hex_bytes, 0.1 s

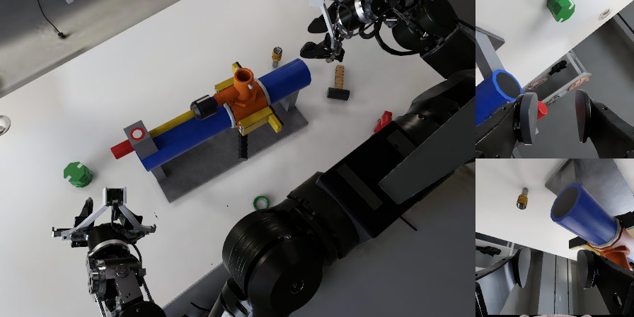R 160 605 529, -63 75 22, -30 3 -95, 64. L -256 620 157, -42 52 74, -85 -51 -12, 38. Camera 852, 0 93 37, 100 0 0

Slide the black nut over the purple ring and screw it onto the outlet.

6FF8EA84974580274239A8628317BF80B87D69B886
